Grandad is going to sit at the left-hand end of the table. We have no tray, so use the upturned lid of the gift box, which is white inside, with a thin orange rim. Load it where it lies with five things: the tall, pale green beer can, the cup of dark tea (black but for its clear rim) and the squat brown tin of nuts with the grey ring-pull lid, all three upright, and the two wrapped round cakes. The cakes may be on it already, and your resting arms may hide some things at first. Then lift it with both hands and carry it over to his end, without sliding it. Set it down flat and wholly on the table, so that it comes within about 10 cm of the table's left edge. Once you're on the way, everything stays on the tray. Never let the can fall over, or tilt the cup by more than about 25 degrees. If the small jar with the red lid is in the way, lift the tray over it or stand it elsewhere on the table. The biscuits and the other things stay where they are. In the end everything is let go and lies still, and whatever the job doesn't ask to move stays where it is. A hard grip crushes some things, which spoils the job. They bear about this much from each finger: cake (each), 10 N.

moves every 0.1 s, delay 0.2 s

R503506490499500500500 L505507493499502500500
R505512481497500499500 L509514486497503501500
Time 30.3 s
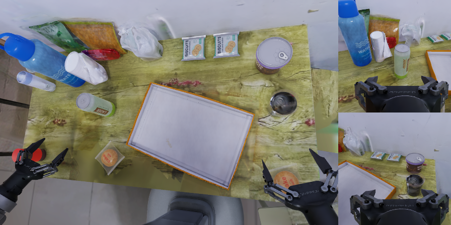C571 R541634249482557580598501521103e525593105 L370630255525558577594503467102e359584109

R511525463491499498500e505466480 L515527475492509503500e478472497
R514532452487498497500e511455478 L521533468489515505500e463465504
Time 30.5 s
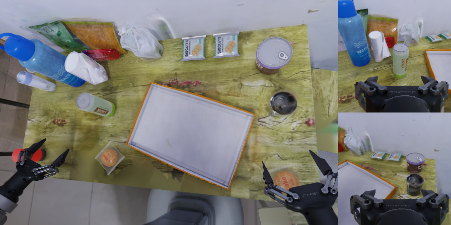C571 R542636246482558579598501521103e525589103 L371633253527559576594503465102e358582108

R517538444483498495500 L522537465486518507500
R516538444482498494500 L523538465486520508500
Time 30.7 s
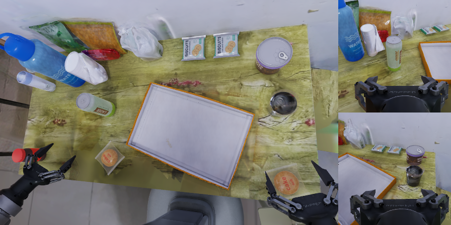C571 R545642237483565574597501522103e526582099 L376639247532566568589503455102e352576109

R512536456486498495500 L523537472488518508500
R509533467489499497500e513478496 L522538477490515508500e458488535
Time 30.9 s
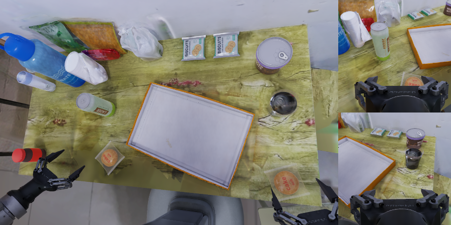C571 R548649226485575565597499524103e528575096 L380646240537574556581503442102e343571113

R503528486493500499500e517491502 L517530491494510505500e466496534
R498524499496499499500 L512524499496506503500
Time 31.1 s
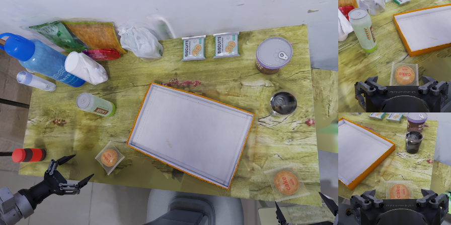C571 R550655219487580559597498525103e531571095 L385654236538580547575503433102e335569119

R497513504 L505513503
R499504502 L501504501
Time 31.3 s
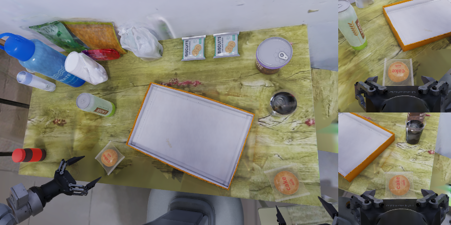C571 R550660218487582556597498525103e533570096 L387658235538582542571503430102e330569124

hold
hold
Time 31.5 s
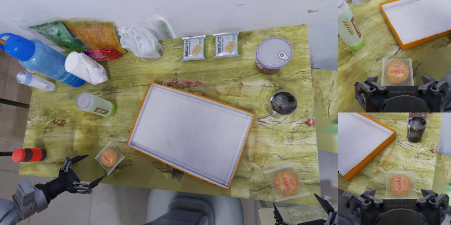C571 R550661219487582556597498526103e534571096 L388659235539582542571502429102e329570126

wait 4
R498506504 L502506505
R497512509 L505512509
R495520515 L509521512
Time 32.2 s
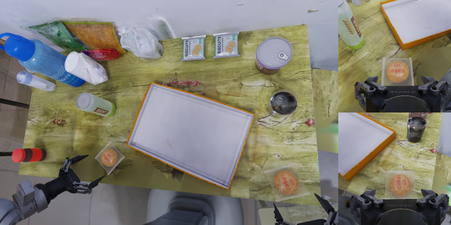C571 R550662219487582556597498525103e535572097 L388660236538583542571503429102e328571127

R494526519500500501500 L512527514e491517526
R494523516e515515514 L510523511e491512524
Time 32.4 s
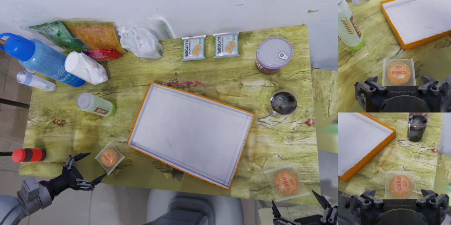C571 R549666222487582556597498525103e536576099 L390664239538582542571503429102e327575131

R496518512e514509511 L508518507
R496513508 L507513505
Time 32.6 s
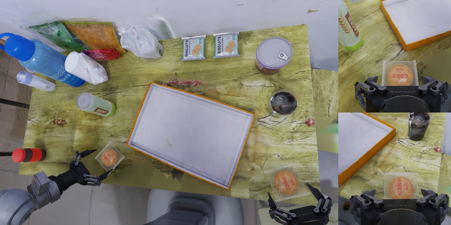C571 R548671226487582556597498525103e539579102 L392669241538583542571503430102e326578135

R497510507 L505511505
R499505504500500500495 L503506503500499499495e495500509
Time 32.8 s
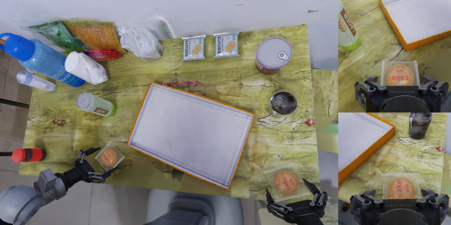C571 R547674228487582556597499525103e541581104 L393672242538583542571503429102e325580138

R499502501500500500495 L501502500500499499495e494496506
R499501500500500500495 L500500498499500500495
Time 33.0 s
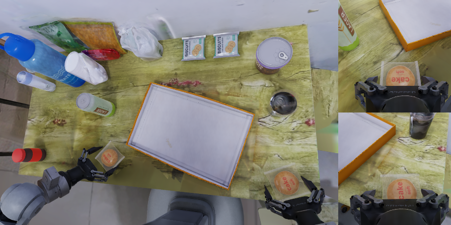C571 R547675229487582556597498525102e541582105 L394673244538582542571503430101e325580139

R499500500500500501495 L501501498499500500495
R500500500500500501495 L502500500500500500495
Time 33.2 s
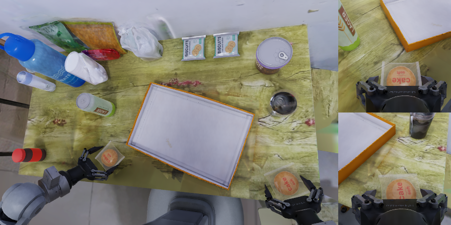C571 R547675229487582556597498525098e541582105 L393673243538583542571502430097e324580140

R500500500500500500495 L502499500500500500495
R499500500500500500495 L501499500500500500495
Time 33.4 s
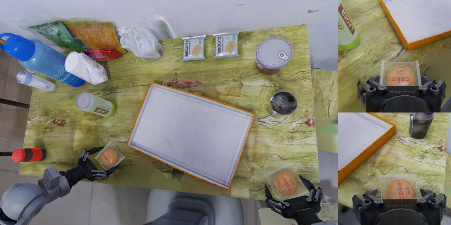C571 R547675228486582556597499525095e541582105 L393673243538583542571502430094e324580140

R499499500500500500495 L501499500500500500495
R500499500500500500495 L500499500500500500495
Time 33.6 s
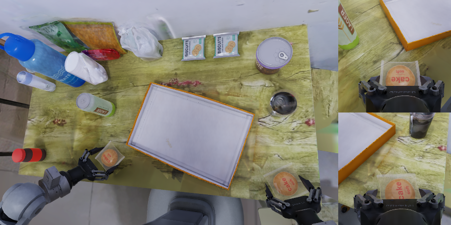C571 R547675229487582556597499525093e541582105 L394673243538583541571502430091e324580140

R500500500500500500495 L500500500500500500495
R500500500500500500495 L500500500500500500495
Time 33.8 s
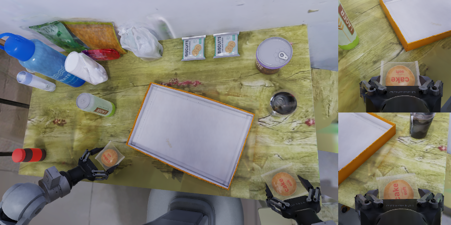C571 R547675229487582556597499525091e541582105 L394673243538583542571502430088e324580140

R500500500500500500495 L500500500500500500495
R500500500500500500508 L500500500500500500495
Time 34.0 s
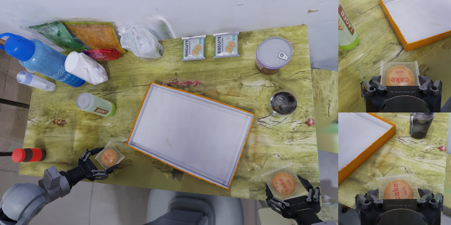C571 R547675229487582556597499525090e541582105 L394673243538583542571502430086e324580140

L500500500500500500495
L500500500500500500508
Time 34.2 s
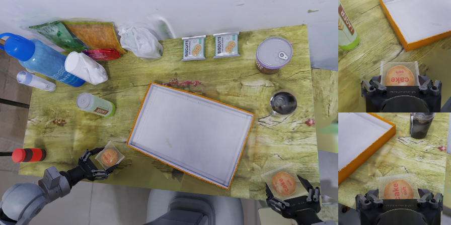C571 R547675229487582556597499525090e541582105 L394673243538583542571502430086e324580140

hold
hold
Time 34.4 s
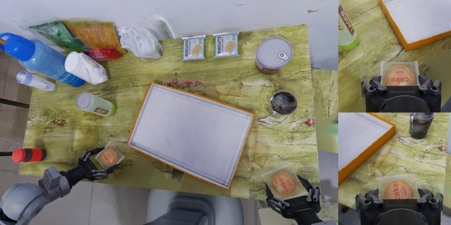C571 R547675229487582556597499525090e541582105 L394673243538583542571502430085e324580140

hold
R498492501 L501492500
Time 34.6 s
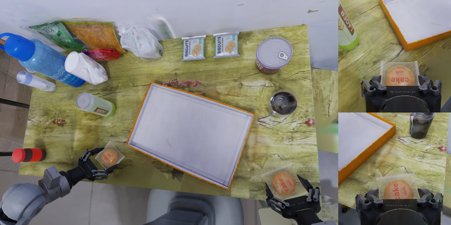C571 R547675229487582556597499525090e541582105 L394673243538583542571502430086e324580140

R496485503 L503483501
R485477511501495500500 L513470505500502500500
R475473517501491500500e524493511 L522462508500503500500e485490521
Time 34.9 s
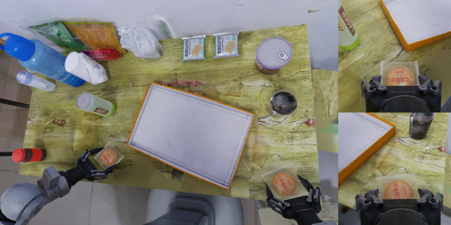C571 R547672229487582556597499525090e542582105 L394670243538583542572502430086e324579140

R465472526501487500500e538496522 L534462516502505499500e465473561
R459475530500484500500 L541470519502506500500
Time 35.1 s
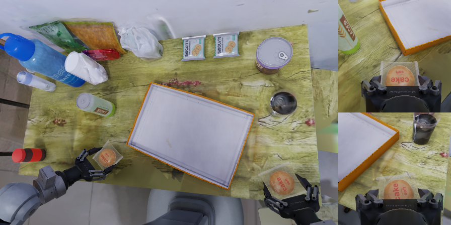C571 R542667232483582555595499530090e546581107 L398663245538583540571501430086e320577146

R456479533501482500500 L546482522501507501500
R455483534501481500500 L549490525500507500500e494496594
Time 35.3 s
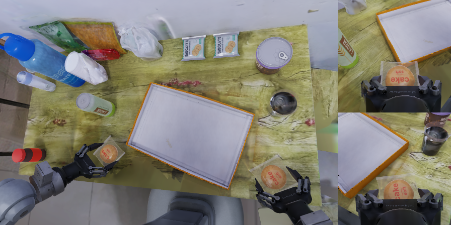C571 R534663238478582552591499540090e554581113 L406657249540582540569502427086e314573160

R454490533501480500500e570479576 L548498529500507501500e506502593
R457496532500479498500 L550504535500507502500e516503597
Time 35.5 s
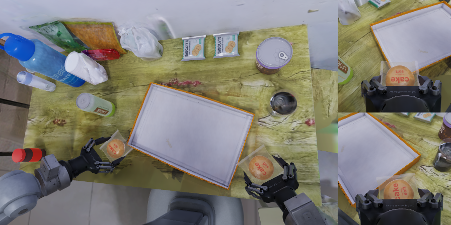C571 R524659246470581550586500551090e565580125 L416654253543582538565501424086e311572176

R459502532500481499500 L553509541501508502500e526505599
R462505534501482499500 L556513546501509502500e535506597
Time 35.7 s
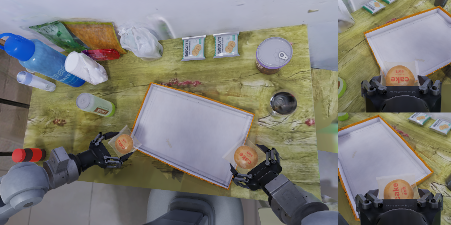C571 R514658253463582545577500564090e576578141 L423654257544582537563500422086e313573190

R472512528500486499500e509511559 L551520549501509503500e541509587
R483515525501490499500e500515543 L542524550502507503500e542512566
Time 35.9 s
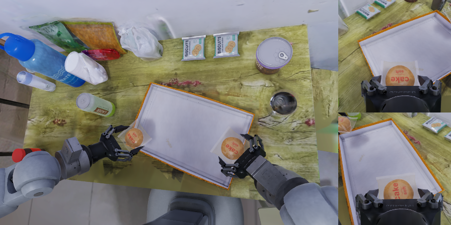C571 R505659260458581540568500573090e580579155 L434656264547582534559500419086e318575206

R494523518501493499500 L527528539500503502500
R499529513500494500500 L519530530500502501500
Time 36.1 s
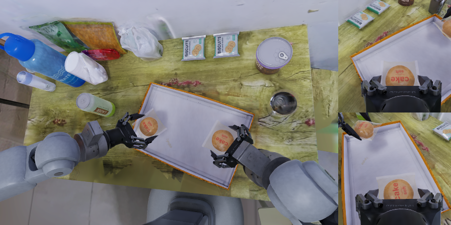C571 R501662265456582537562498578090e581582164 L444660274548582532553502415086e326578220

R503526507499496500500 L510525520
R503519504 L504520512e511494518
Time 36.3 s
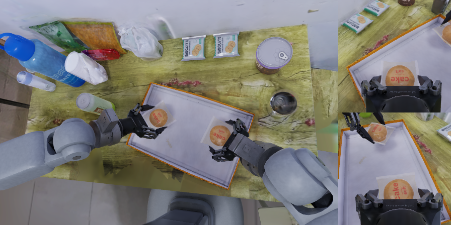C571 R500668268454581535558498581090e580585168 L449665280548582531552502414086e331580226

R502513501e502498507 L501514506e507488517
R501510500e503496507 L499511504
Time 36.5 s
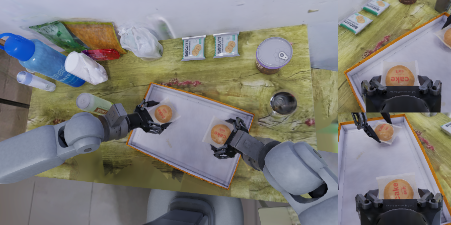C571 R501672269453582534557498582090e579586170 L450670282548582531552502414086e334580230

R503506501 L499507502
R501502501 L500503501
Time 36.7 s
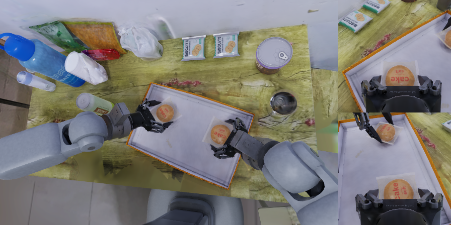C571 R501674269453582534557499582090e579586170 L450672283548582531552502414086e335579232

hold
hold
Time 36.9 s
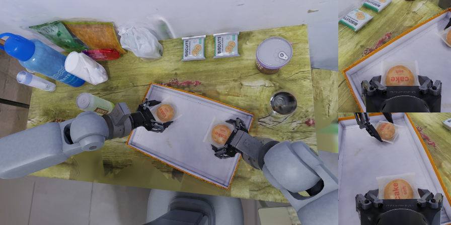C571 R501674269453582534557499582090e579586171 L450672284547582531552503415086e335579232

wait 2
R500500500500499500514 L500500499500500500516
R500500500500499500512 L500500499500500500516
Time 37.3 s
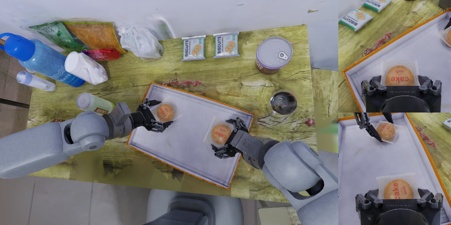C571 R501674269453582534557499582090e579586171 L450672284548582531552503415086e335579232

R501500500500500500509 L500500499500500500512e502489509
Le502485511
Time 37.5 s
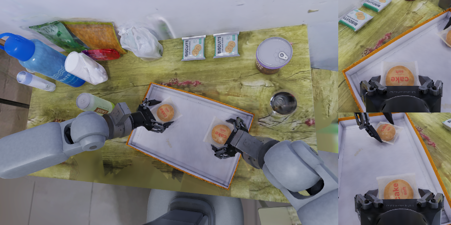C571 R501674269453582534557499582099e579586171 L450672284548582531552503415098e335578233

R504495497e507487502 L496492499
R507488495e511480501 L493487496
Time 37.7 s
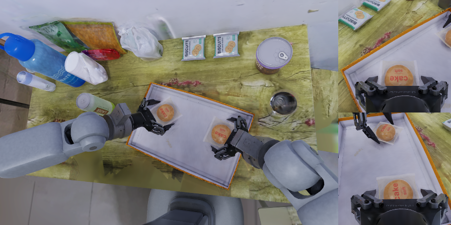C571 R501674269453582534557499582101e580585171 L450672283547582531552503415101e335577233

R515475491 L484475492
R519465487 L478463489e477466491
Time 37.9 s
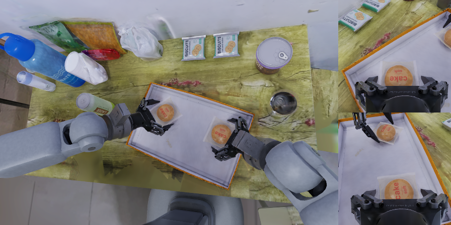C571 R503672268453582533557499582101e582581171 L449670282548582531551502414101e333574233

R531463491502500501500 L471455491501501498500e469457482
R538466495503501502500 L465454494502502497500
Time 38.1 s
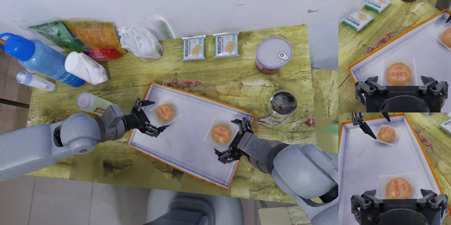C571 R506665266453581534557499582101e585573169 L444663280547583531552503415101e329569230

R551473501504504504500 L458456500502502495500
R556478506505505506500 L457457502503503493500
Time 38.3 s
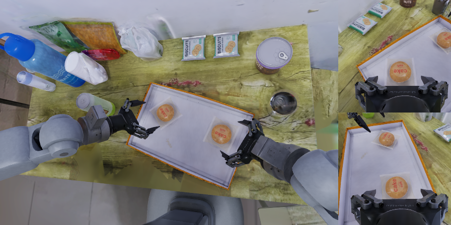C571 R513658265451579536558499582101e588560167 L436654279549581532550503414101e322561224

R565488510505506505500 L453460507504502492500
R566492511505507506500 L452462506504503492500
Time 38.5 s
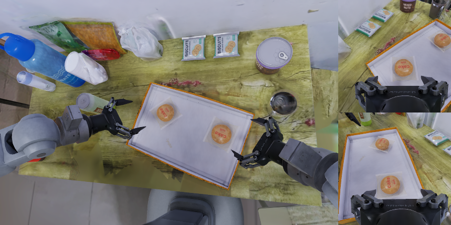C571 R523652267447574541561499580101e590547167 L427645279554578532548503412101e315555214

R566499512505507506500 L449467507504503491500
R566504514505506505500 L445470510504502491500
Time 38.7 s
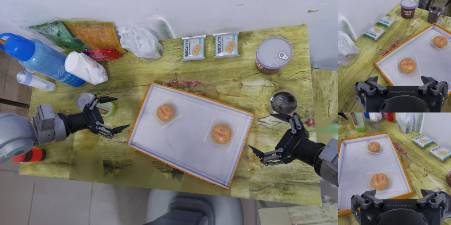C571 R535649270444569547564499577101e590539168 L418638279559574531544503410101e310549203

R552508516504505504500 L440480510504502491500
R539510517503504502500 L438486510504502491500
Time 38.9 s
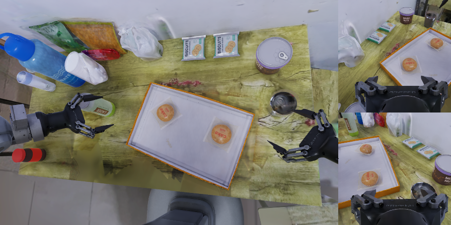C571 R547649273443564551567499575101e590538168 L407632280564570531542502409101e308546193

R517509517502502502500 L436501508503501492495
R504510516 L436511506502500493495
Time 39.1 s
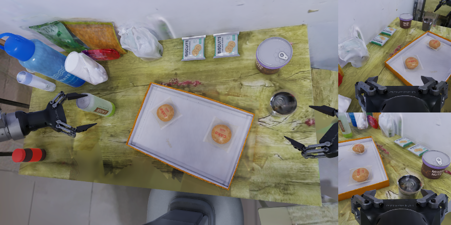C571 R555652275443563554569500573101e590544167 L395629281570564531538503408101e306544187

R498506509 L447519504501500494500
R500500504 L458521506502499496500
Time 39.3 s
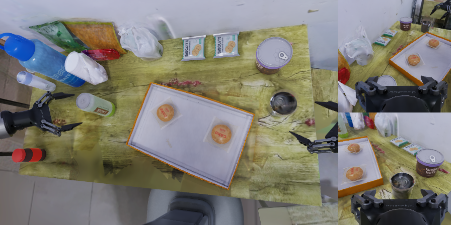C571 R556654278444562554569500572101e590549167 L383631281574560530536503407098e306543185

R501499501 L481519507501499497500
L497515508
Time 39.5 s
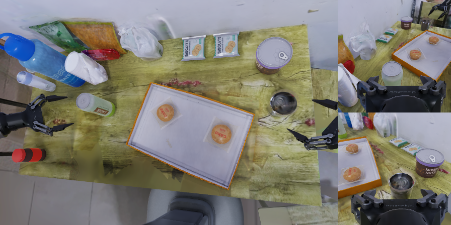C571 R556655279443562555569500572101e590552166 L374635282575558531536503407097e306543186

L504506505
L501501502
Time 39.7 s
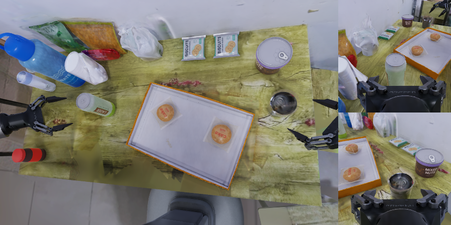C571 R556655279443562555569500572101e590552166 L373639283575558531536503407097e307544188

L500498503
L500498502
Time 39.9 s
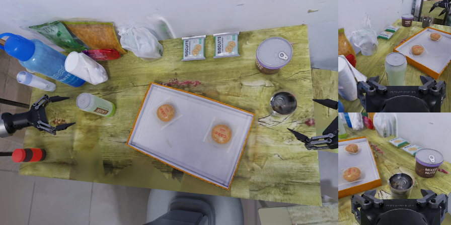C571 R556655279443562555569500572101e590552166 L373639283575558531536503407097e307545189

L500498502
L501498502
L500497503
